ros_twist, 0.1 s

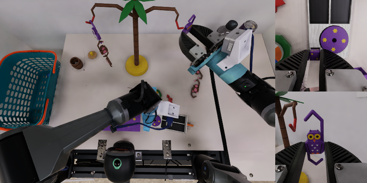R 417 -177 264, 77 64 0, 64 -77 0, 30. L 208 -84 34, -3 -16 -99, -98 20 0, 15. Camera 140 -27 583, 28 1 -96, 1 -100 -1

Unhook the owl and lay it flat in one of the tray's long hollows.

right_twist: {linear: {x: 0.006, y: 0.007, z: -0.001}, angular: {x: 0.00, y: 0.00, z: 0.00}}
right_gripper: {position: 0.025}
left_twist: {linear: {x: 0.000, y: 0.000, z: 0.000}, angular: {x: 0.00, y: 0.00, z: 0.00}}
left_gripper: {position: 0.011}
